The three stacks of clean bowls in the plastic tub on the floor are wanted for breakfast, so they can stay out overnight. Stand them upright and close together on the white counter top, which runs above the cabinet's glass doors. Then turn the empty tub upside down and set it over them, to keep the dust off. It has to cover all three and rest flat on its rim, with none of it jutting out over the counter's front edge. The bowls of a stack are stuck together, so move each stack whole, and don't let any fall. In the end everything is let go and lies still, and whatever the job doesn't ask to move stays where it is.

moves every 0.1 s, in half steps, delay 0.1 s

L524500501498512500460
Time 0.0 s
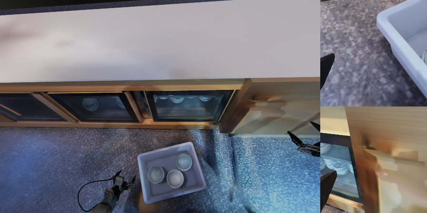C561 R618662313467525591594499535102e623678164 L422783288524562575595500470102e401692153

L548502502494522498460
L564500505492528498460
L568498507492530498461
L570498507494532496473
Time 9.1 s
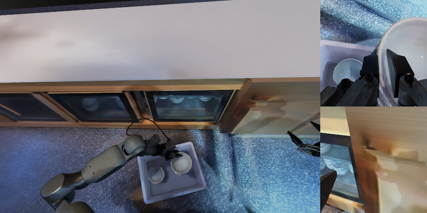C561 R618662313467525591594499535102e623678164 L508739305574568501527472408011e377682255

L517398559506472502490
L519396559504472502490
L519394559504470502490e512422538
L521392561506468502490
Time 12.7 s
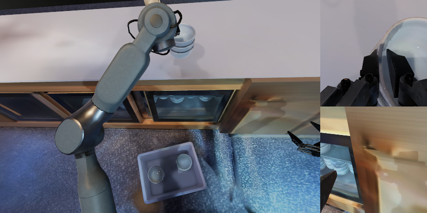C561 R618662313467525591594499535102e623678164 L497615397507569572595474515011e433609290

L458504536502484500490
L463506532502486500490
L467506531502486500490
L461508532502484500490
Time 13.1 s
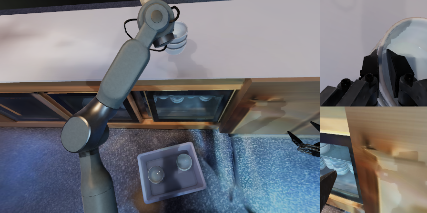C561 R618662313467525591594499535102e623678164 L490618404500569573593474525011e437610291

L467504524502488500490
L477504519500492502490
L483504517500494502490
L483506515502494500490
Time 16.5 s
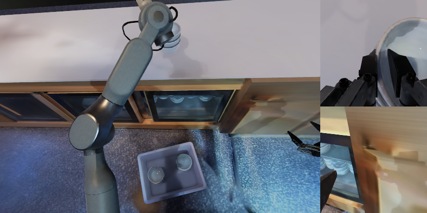C561 R618662313467525591594499535102e623678164 L485623411493569572591474533020e440612292

L490496498500498502506
L489470484
L493444470
L494444450502506498500
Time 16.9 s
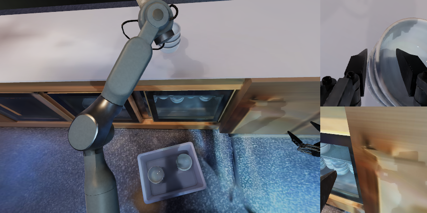C561 R618662313467525591594499535102e623678164 L484619408493569572590474534033e439610291

L493466438502514496500
L485480445502512498500
L495502442502516498500
L497522436500522496500
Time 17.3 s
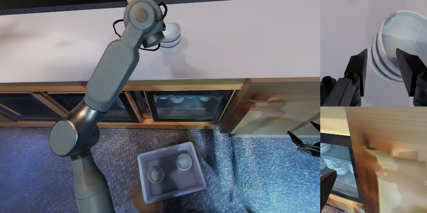C561 R618662313467525591594499535102e623678164 L484613397502568573592471525033e428609288

L487530441500520496500
L493534442502522498500
L495540440502524498500
L489542442502520498500
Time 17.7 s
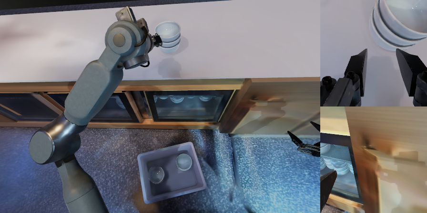C561 R618662313467525591594499535102e623678164 L484618384516568572594467510033e410615285

L491544444502520498500
L495546442502522498500
L490546446502520500500
L492550448502518502500
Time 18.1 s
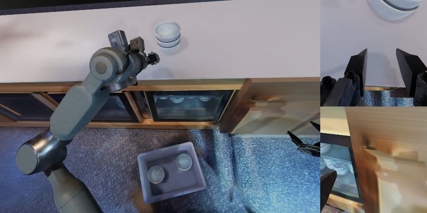C561 R618662313467525591594499535102e623678164 L483626372529566569593464496033e396624279

L494554450502516502500
L492554452502516500500
L490556454502514502500
L488560456502512504500
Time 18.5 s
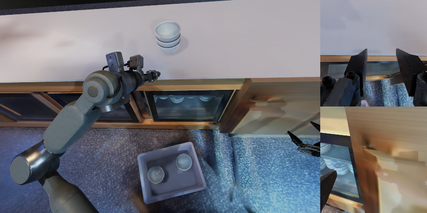C561 R618662313467525591594499535102e623678164 L483635362538565566591463483033e386632273

L492558458502512504500e460522460
L490560460502510504500e462520458
L486564463502508506500
L490566462500508506500
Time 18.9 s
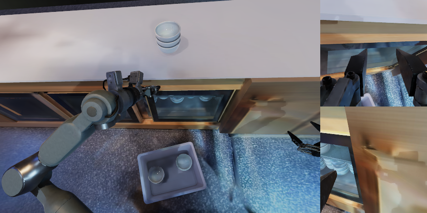C561 R618662313467525591594499535102e623678164 L482645353543564564590464475033e378638265

L490568464500508506500
L488568464502506508500
L488568464500506508500
L490568464500506506500
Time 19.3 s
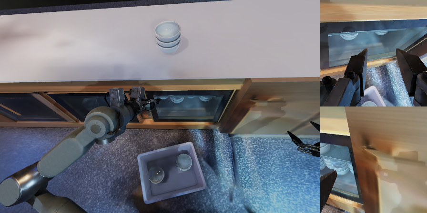C561 R618662313467525591594499535102e623678164 L481657345545564562589468469033e373643258

L488570466500506506500
L488570466500504508500
L488568466500504508500
L490570464500506508500
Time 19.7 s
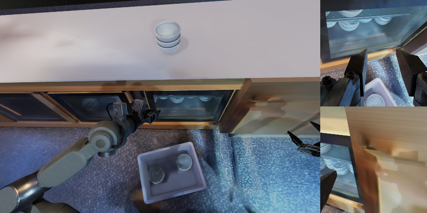C561 R618662313467525591594499535102e623678164 L480670337545565561589471465033e369647251

L488568466500506506500
L488570466500506508500
L488572466502504508500
L490570466500504508500
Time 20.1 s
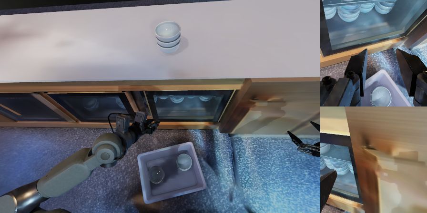C561 R618662313467525591594499535102e623678164 L479682331545566560588476460033e366650244

L490570464500506508500
L488570466502506508500
L488570466500506508500
L490570464500508508500
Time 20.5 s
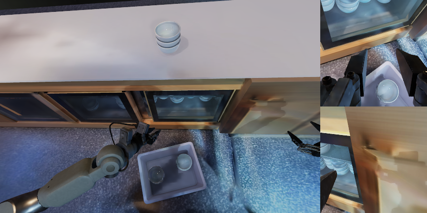C561 R618662313467525591594499535102e623678164 L478694324545567559587481455033e364652237

L488572466500508508500
L488572464500506508500
L488570464502506510500
L488572460502510510500
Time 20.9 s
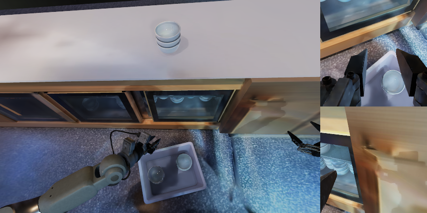C561 R618662313467525591594499535102e623678164 L477705318545567558586485450033e362653231

L490572462500510508500
L486572465500508510500
L488574462500510510500
L488570462500510510500
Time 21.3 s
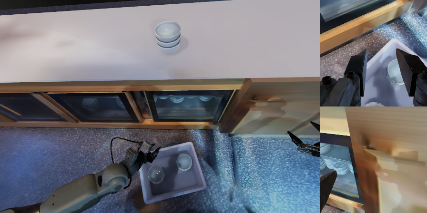C561 R618662313467525591594499535102e623678164 L476719310546568557582493443033e361653226

L486572463502510510500
L488572460502510510500
L486574461500510510500
L486572463502510510500
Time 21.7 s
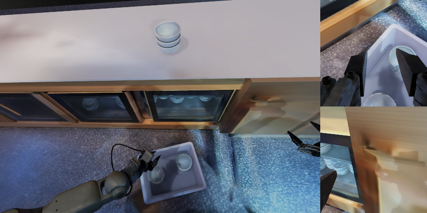C561 R618662313467525591594499535102e623678164 L475730304546569556577499437033e361653224

L484576463503510512500
L486574461500510510500
L488572462502512510500
L484574463505512512500
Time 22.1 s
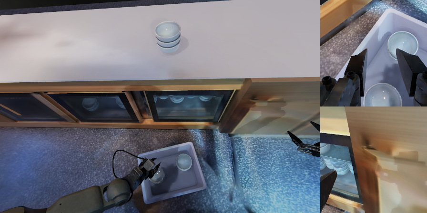C561 R618662313467525591594499535102e623678164 L474743296547570554571507430033e361654225

L486574461502510510500
L486574461502510510500
L484576461503512512500
L484572461502510510500
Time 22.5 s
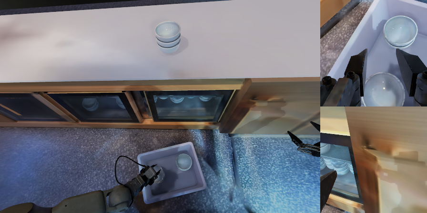C561 R618662313467525591594499535102e623678164 L473755289548570553564514424033e362657227

L484572463504508510500
L484574461504510510500e504534508
L486568463502510510500e504534504
L487546479502504508500
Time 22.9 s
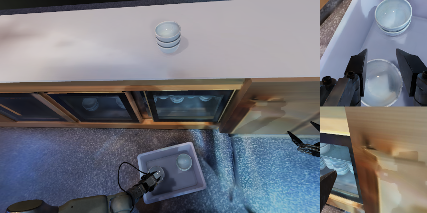C561 R618662313467525591594499535102e623678164 L472768281548571552557520420033e363661230

L489536482502502506500
L491536482504504504500
L489538480502504504500
L489534484502502506500
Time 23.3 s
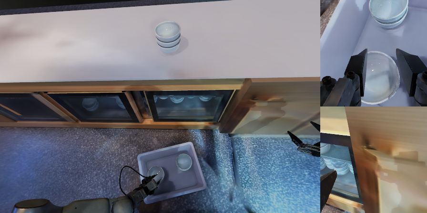C561 R618662313467525591594499535102e623678164 L471774278547571552554523419033e363665231

L491526488
L493522486500504504500
L492520490
L492520492502502504500
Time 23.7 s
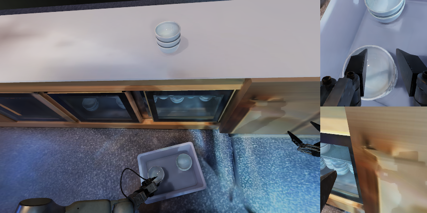C561 R618662313467525591594499535102e623678164 L471778276547572552553524419033e364668233

L492520490
L494520490
L494514494
L494508498
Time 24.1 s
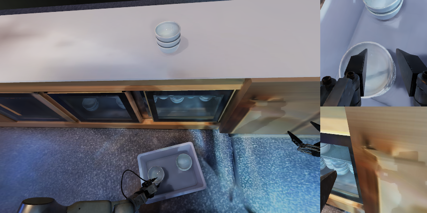C561 R618662313467525591594499535102e623678164 L470780275547572552552525418033e365669233

L494506498
L494506498
L494506498
L494506498
L494504500
L496504500
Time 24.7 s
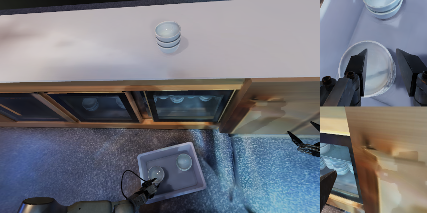C561 R618662313467525591594499535102e623678164 L470781274546572552552525418033e365670234

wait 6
L504528504
L508556510
L509572512
L505574514
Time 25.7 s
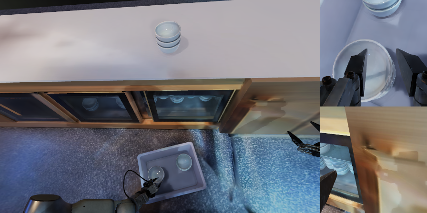C561 R618662313467525591594499535102e623678164 L472788275547572552552525418033e367675236

L500546510
L500540508
L504542510
L504544510e514534499
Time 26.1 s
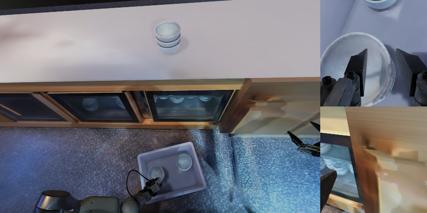C561 R618662313467525591594499535102e623678164 L473798277547572552552526418033e370682240

L498526508e506518494
L500520506
L502522506
L502522504
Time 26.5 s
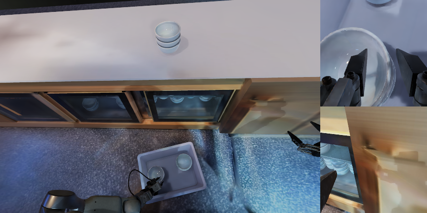C561 R618662313467525591594499535102e623678164 L474804278546572552552526418033e373687240

L500520504
L502516504
L500514504
L500514504
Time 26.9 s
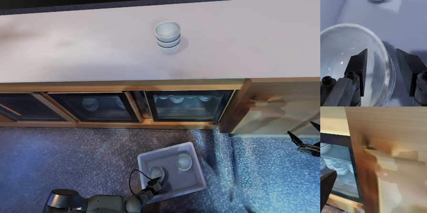C561 R618662313467525591594499535102e623678164 L474807279546572552552526418033e374689241

L500516504
L502510504
hold
hold
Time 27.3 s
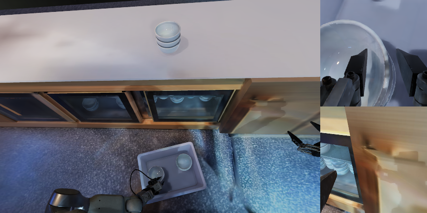C561 R618662313467525591594499535102e623678164 L474810279546572552552526418033e375691242

hold
hold
L498500500500502500467
L498500500500502500467
L498498502502500500477
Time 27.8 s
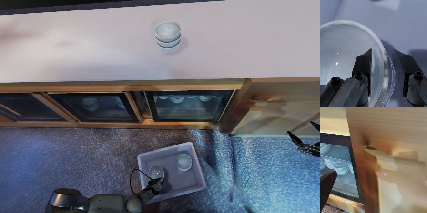C561 R618662313467525591594499535102e623678164 L474810279547572552551526418017e375691242

L500498500500500500490
L500498500500500500490
L500500500500500500490
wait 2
L500496500
L500494500
L502484500
L502472500
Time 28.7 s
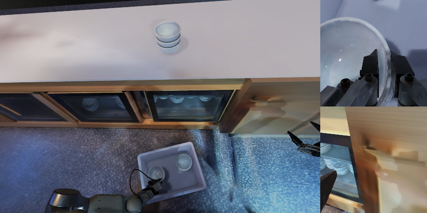C561 R618662313467525591594499535102e623678164 L474810279546572551551526418011e375690242

L504450504
L506434508
L508414508
L510400508
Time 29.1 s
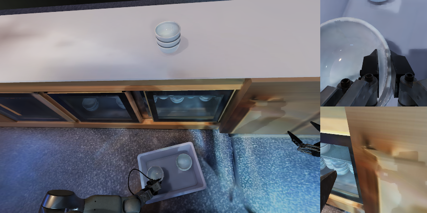C561 R618662313467525591594499535102e623678164 L473802278545573551551526418011e372685240

L512388509
L514382509e470440461
L514386509e474444459
L514392507
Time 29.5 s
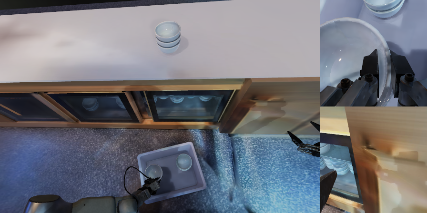C561 R618662313467525591594499535102e623678164 L473785278545574550551525418011e366675235

L512432505
L510468508
L506488508
L504490508
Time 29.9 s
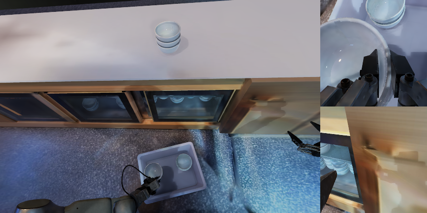C561 R618662313467525591594499535102e623678164 L474773278546573551551525418011e364668231

L504490508
L504490508
L504490508
L504490508
L502492506
L500496504
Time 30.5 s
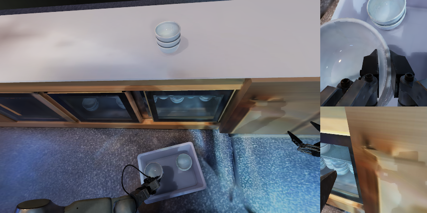C561 R618662313467525591594499535102e623678164 L474772279546572551551526418011e364667231

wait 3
L496480508
L489464517
L481440527
L477426533
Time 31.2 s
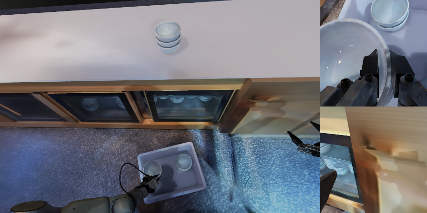C561 R618662313467525591594499535102e623678164 L472768281547572551551525418011e363663228

L474408541
L470398547
L468392549
L466392552
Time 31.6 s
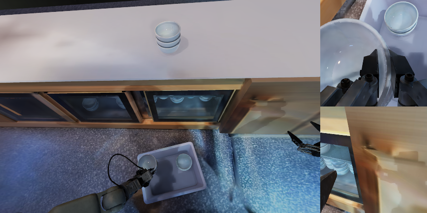C561 R618662313467525591594499535102e623678164 L467753287547573550551524418011e361650219

L468392549504498500490
L466392552
L466390552504496502490e512456447
L464390552506494502490e512464457
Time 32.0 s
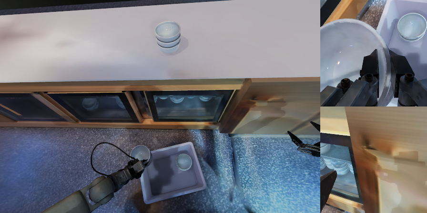C561 R618662313467525591594499535102e623678164 L460730296546573551552524418011e362639204

L466392550504496502490
L466394550
L465388558506494502490
L463386558506492502490e504488494
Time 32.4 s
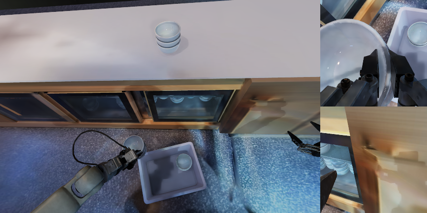C561 R618662313467525591594499535102e623678164 L455709304545573552554524419011e364635198

L468384553504494500490e502484506
L466388554502494500490
L468388553504494500490
L474382553504494498490e515426515
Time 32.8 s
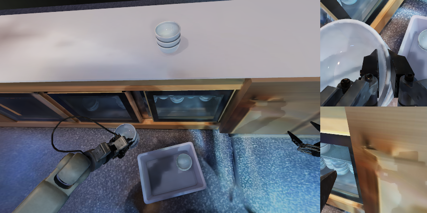C561 R618662313467525591594499535102e623678164 L449688312543573553556525421011e364633199

L474384553502492500490e527396513
L476388553502492502490
L480386553502494502490
L482384553502494500490e543406514
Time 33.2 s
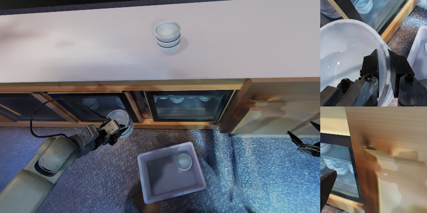C561 R618662313467525591594499535102e623678164 L446669320541572555558525423011e367620202

L483382557502492500490e553400512
L485384557502494500490
L489384559504494498490
L491382562504492498490e569412521
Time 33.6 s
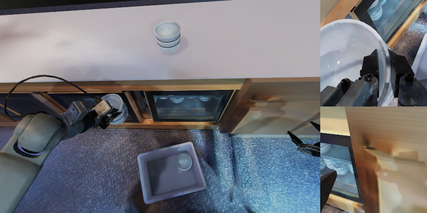C561 R618662313467525591594499535102e623678164 L444646330539573556560525424011e378600206

L495386566502492498490e583404526
L493386570502494500490
L496398578504494500490
L502404584504492498490e579440557
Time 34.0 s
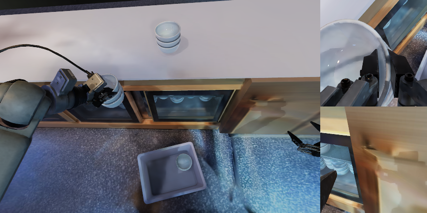C561 R618662313467525591594499535102e623678164 L445626341538573557562525426011e392584213

L508430578502494498490e581446554
L501448576504494500490
L499468574
L509474574e559478561
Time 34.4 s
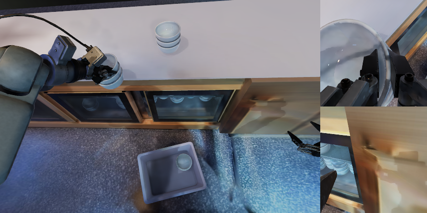C561 R618662313467525591594499535102e623678164 L447615355536573559564526428011e405576224

L517480575e565478563
L508490578
L504496578
L511496576
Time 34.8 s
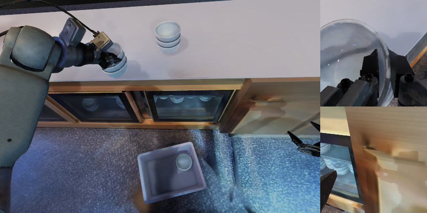C561 R618662313467525591594499535102e623678164 L450615369536573559565526428011e415573236

L517492573e549504566
L515494573e551508566
L507496576502496500490
L506496578
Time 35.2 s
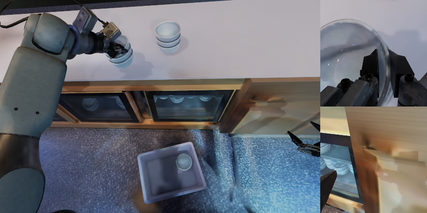C561 R618662313467525591594499535102e623678164 L455616383536573558564526428011e423575250

L509494576
L513492571
L506490548
L504492540
